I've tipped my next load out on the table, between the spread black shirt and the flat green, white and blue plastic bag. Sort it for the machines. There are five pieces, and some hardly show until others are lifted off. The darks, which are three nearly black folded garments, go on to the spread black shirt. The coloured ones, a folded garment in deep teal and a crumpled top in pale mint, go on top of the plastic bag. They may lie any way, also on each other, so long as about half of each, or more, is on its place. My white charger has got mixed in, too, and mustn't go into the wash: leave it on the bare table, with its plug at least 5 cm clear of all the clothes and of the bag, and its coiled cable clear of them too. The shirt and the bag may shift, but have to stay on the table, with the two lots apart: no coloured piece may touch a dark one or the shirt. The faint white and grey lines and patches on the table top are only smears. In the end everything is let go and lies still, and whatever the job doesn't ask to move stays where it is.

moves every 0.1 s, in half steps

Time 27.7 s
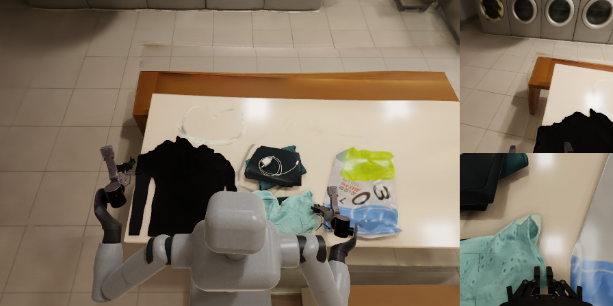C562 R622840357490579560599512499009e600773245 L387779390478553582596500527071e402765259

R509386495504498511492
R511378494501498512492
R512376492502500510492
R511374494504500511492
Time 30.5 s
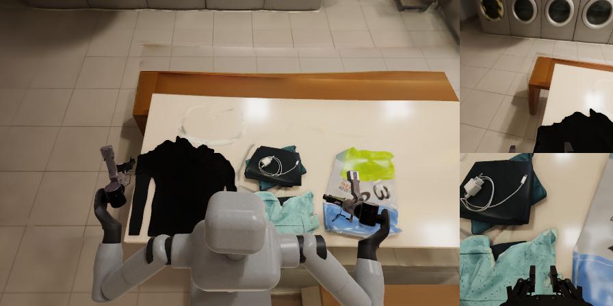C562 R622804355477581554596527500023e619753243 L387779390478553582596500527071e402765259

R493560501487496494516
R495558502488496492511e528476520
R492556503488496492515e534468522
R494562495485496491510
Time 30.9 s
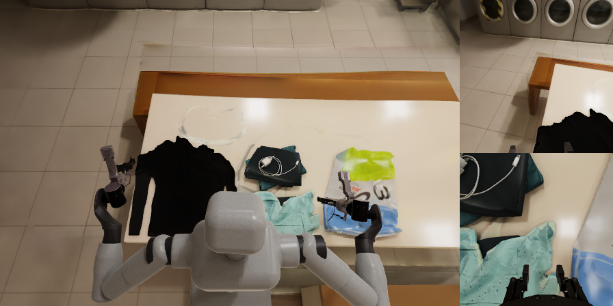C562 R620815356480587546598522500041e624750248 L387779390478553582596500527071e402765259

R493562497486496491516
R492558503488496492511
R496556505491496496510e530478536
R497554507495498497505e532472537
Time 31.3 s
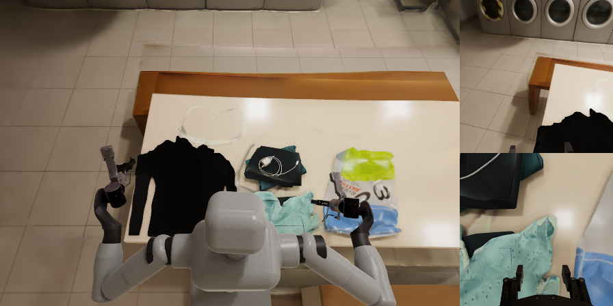C562 R619827357483590540598518501056e628749254 L387779390478553582596500527071e402765259

R504560502494498495500
R501562503
R504554506
R503546503
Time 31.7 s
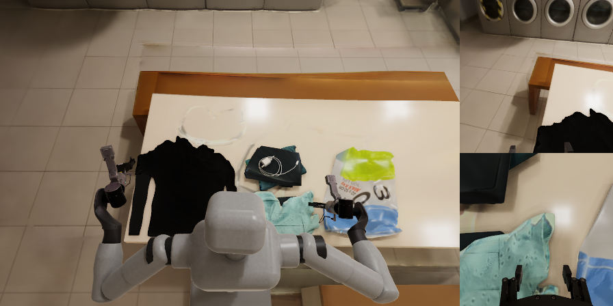C562 R619838358484591538599517501058e631748259 L387779390478553582596500527071e402765259

R503532503
R502522501
R504518502
R503518499
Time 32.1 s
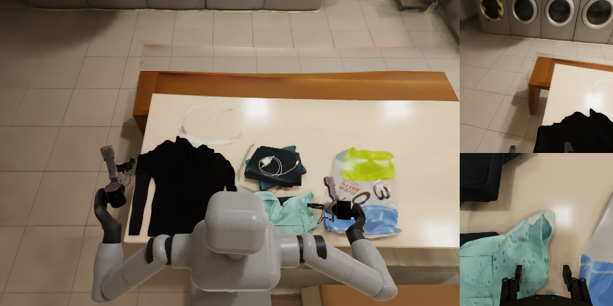C562 R619843358484591538599517501058e631749261 L387779390478553582596500527071e402765259

R503518499
R502512501
R502510501
R504512500
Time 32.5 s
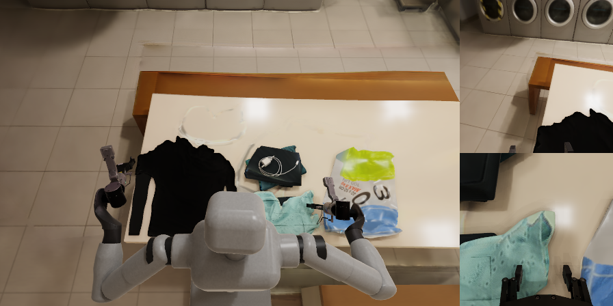C562 R618845358484591538599517501058e631750262 L387779390478553582596500527071e402765259

R503514497
R503514495498502499460
R503514493498502499460
R504518486496500500460
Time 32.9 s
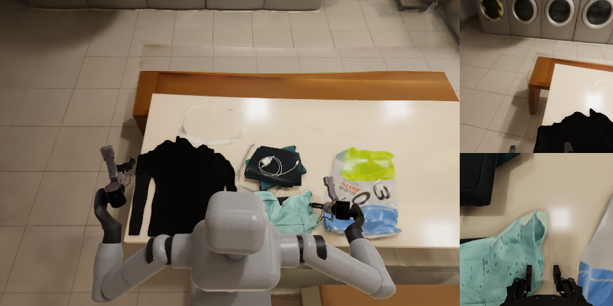C562 R619846360484591539599516501023e631751262 L387779390478553582596500527071e402765259

R495518487497500503470
R498512490497500501484
R501506494498500499491
R501506494498500499491
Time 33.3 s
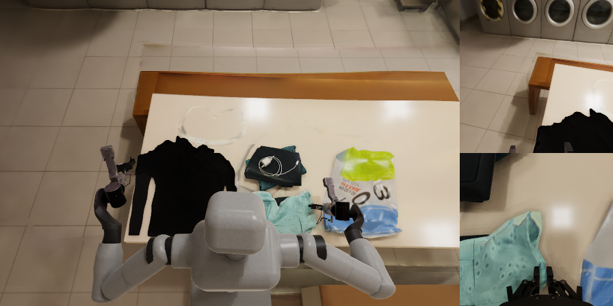C562 R619847359484591538599517501010e631751262 L387779390478553582596500527071e402765259

R501506494498500499491
R501506494
R501504494
R500504496
R500504496
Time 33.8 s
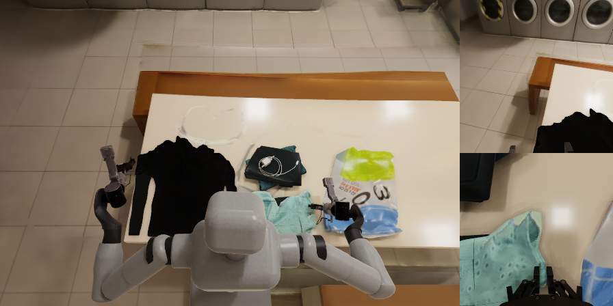C562 R619847359484591538599517501010e631751263 L387779390478553582596500527071e402765259

R500504496
R500504496
R500504496
R500504496
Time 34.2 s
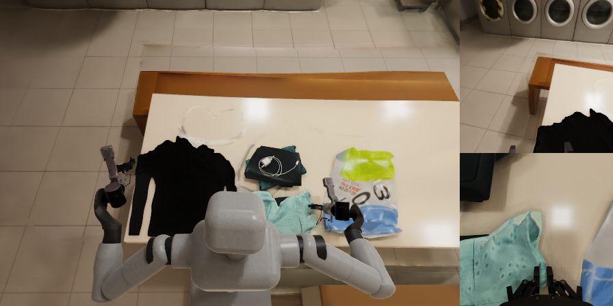C562 R619847359484591538599517501010e631751263 L387779390478553582596500527071e402765259

R500504496
R500504496
R500504496
R500504496
R500504496
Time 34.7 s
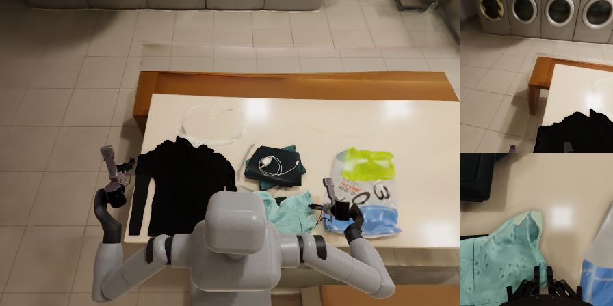C562 R619847359484591538599517501010e631751262 L387779390478553582596500527071e402765259

R499474493501500503492
R497446492502502505492
R498416499506502505492
R497404501509502504492
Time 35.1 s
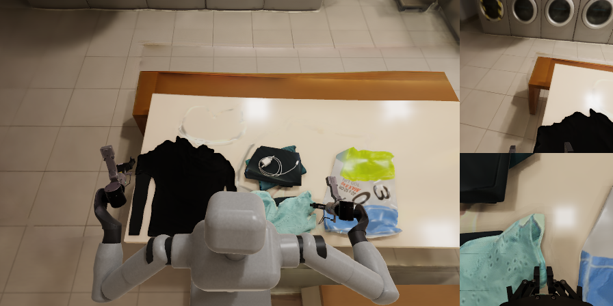C562 R618836357481590540598520500010e630747257 L387779390478553582596500527071e402765259

R498400499508502506492
R498400499508502506492
R499398502511502505492
R497398501510502507492
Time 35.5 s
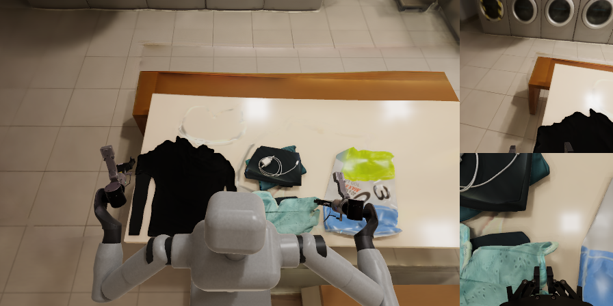C562 R617816356477587544597525500010e627745249 L387779390478553582596500527071e402765259

R501398503508502506492e494474475
R501396503509502504492e498470479
R505400503510502502492
R508400506509502504492
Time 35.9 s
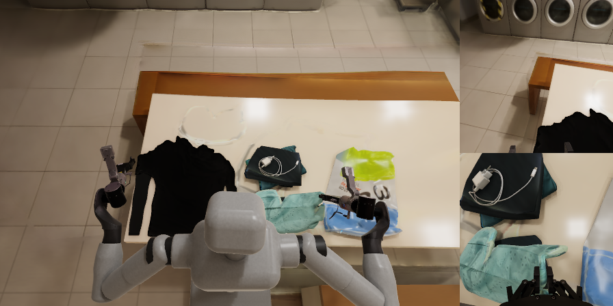C562 R616797355473584548595530500009e626741245 L387779390478553582596500527071e402765259

R512398512510502502492e503482497
R518394519512504499492e512456499
R526398521510506492492
R530398525509506486492
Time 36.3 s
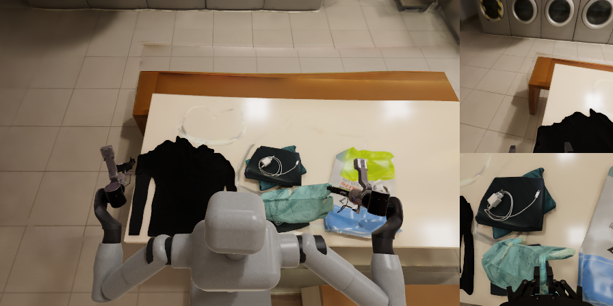C562 R620777358476581554595530498009e628735245 L387779390478553582596500527071e402765259

R534398531511506485492e519448516
R541402535509508485492
R545404536510508487492
R542402537511508485492
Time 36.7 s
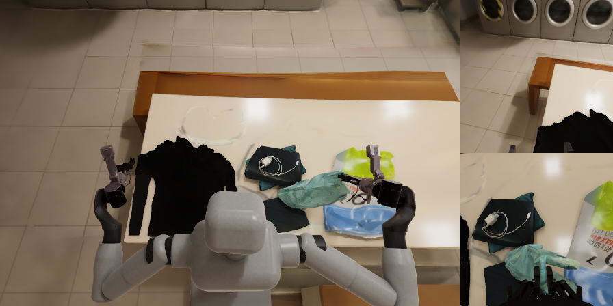C562 R627757364486579560598521494009e632725249 L387779390478553582596500527071e402765259

R542404542511510485492
R541406545511508485492
R533428548509508486492
R525448551506508487492
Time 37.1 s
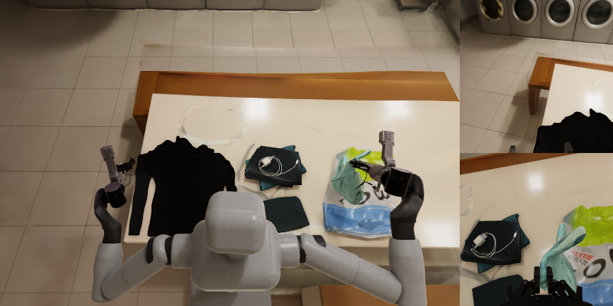C562 R636743373499576565599512487009e635720256 L387779390478553582596500527071e402765259

R519474553504506486492
R519492553504508486492
R523516535501506489492
R526534516497502492492
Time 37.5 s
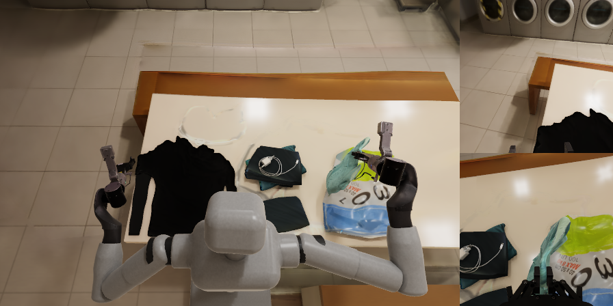C562 R641744381510575565598502483009e638720263 L387779390478553582596500527071e402765259

R530540503498502495492e500530504
R529538498500500496492e500538500
R529528498500500496492
R538526494
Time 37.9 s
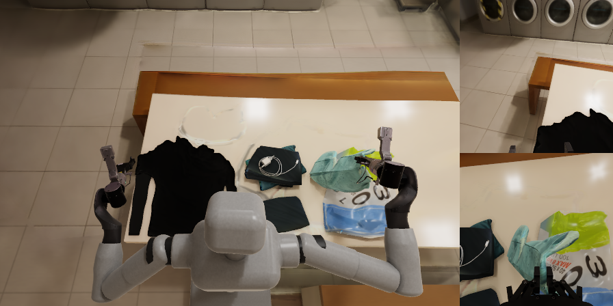C562 R648752380513576564598497482009e637725263 L387779390478553582596500527071e402765259

R544524492499502497492
R549520490498502495492
R549516490498502495492
R550518488497502497492e498512499
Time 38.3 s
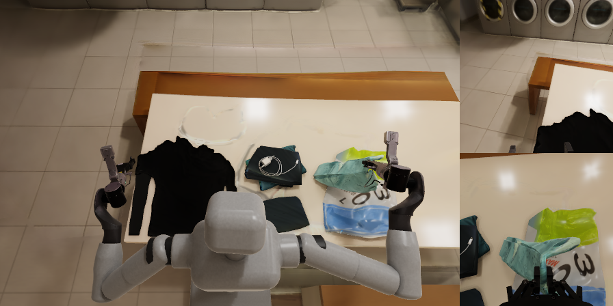C562 R659757377517577562598493481009e637725261 L387779390478553582596500527071e402765259

R552518489497502497492e500510500
R548514491500502496492
R550514492498502495492
R552518489498502495492
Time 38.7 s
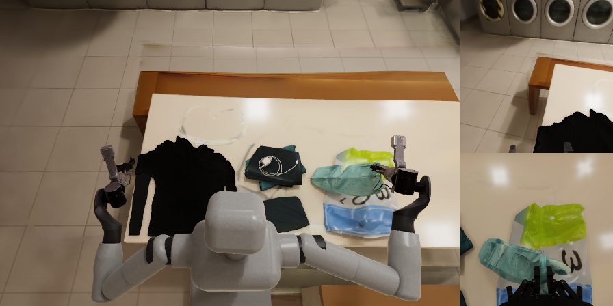C562 R669762375521578559597489480009e637726261 L387779390478553582596500527071e402765259

R551516490498500495492
R552516489498500495492e500508504
R553514491498502495492e501514507
R548512496500502496492
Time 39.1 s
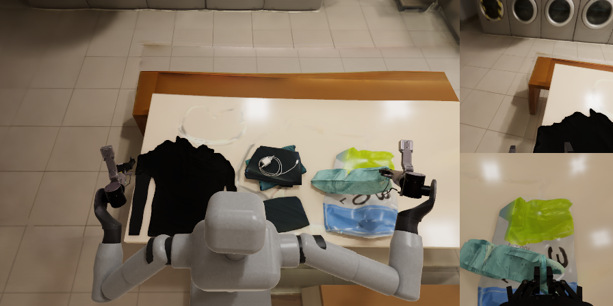C562 R680766372525578557597484480009e637726261 L387779390478553582596500527071e402765259

R548512496500502496492
R548516491498502495492
R549518490496500494492
R551520490496500494492e503512512
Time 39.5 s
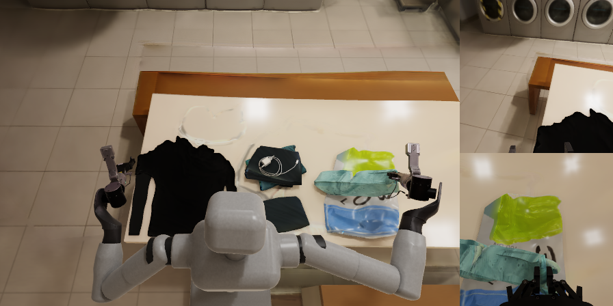C562 R691770369529579555596479479009e637725262 L387779390478553582596500527071e402765259

R548524491498502495492e502518514
R542520500502502496492
R541524497498500495492
R540530494496500494492
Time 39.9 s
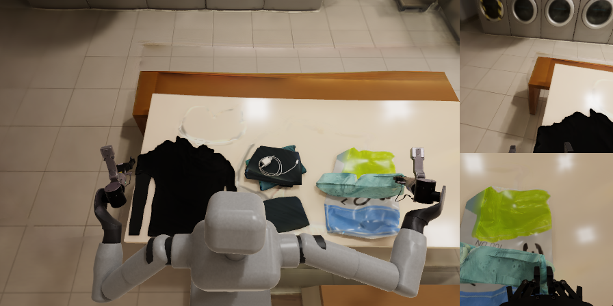C562 R700776367532578553595476479009e638727265 L387779390478553582596500527071e402765259

R537538495495502491492
R536540494496502489492e502514514
R529544496495500491492e500518513
R523542502497502492492
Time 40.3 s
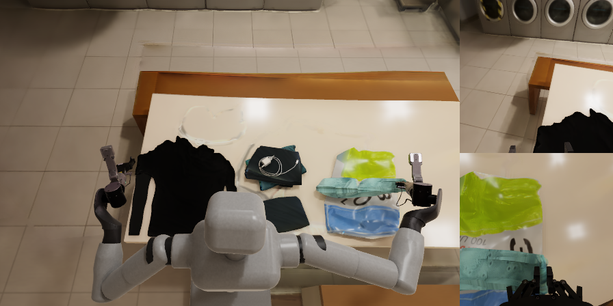C562 R707786365538578549592468478009e638729267 L387779390478553582596500527071e402765259

R525542503497502492492
R522544501497500492492
R523546498495502491492
R522548499495502491492
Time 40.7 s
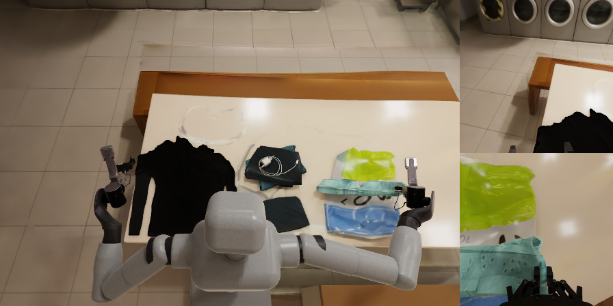C562 R712796364544577546590462478009e639728270 L387779390478553582596500527071e402765259

R523546502495502491492
R522546499495502491492
R522546499495500491492
R522546499495500491492
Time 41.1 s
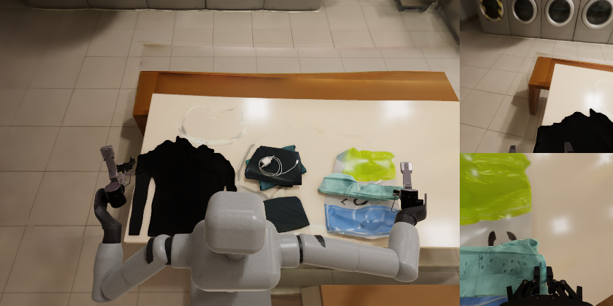C562 R717807363549576543587456478009e640726276 L387779390478553582596500527071e402765259

R525546498495502491492
R523546498493502490492
R514528498494500493492
R513524500494498493492
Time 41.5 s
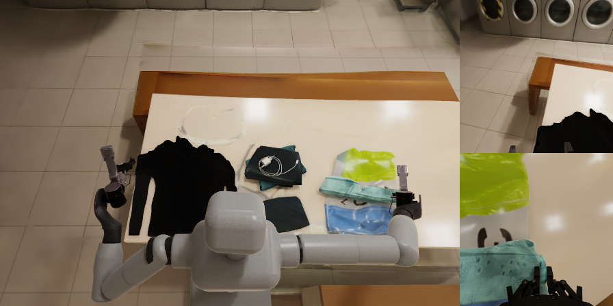C562 R721815363553575540585452478009e641722286 L387779390478553582596500527071e402765259

R515526500496500494492
R514528498494500493492
R510520498496500494492
R507516499e493492543
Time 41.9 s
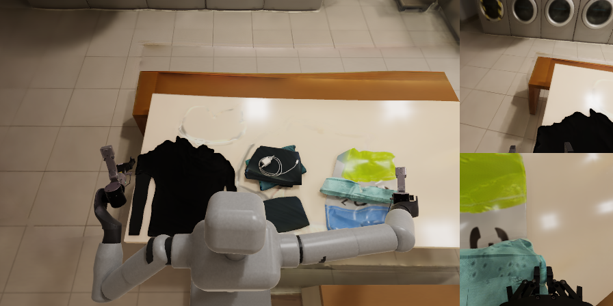C562 R723819362556573538583448477009e640721296 L387779390478553582596500527071e402765259

R506514501497498497492e491494544
R507510503495498496492
R503512503
R504512502
